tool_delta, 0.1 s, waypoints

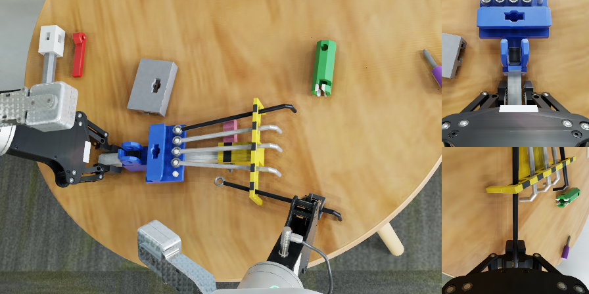R -104 690 152, 18 71 68, 29 -70 65, 4. L -359 697 231, 51 86 -4, -5 -1 -100, 19. Camera 715, -28 91 31, 96 29 0

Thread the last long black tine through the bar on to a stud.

R500499500500499500496 L509499504501499500499
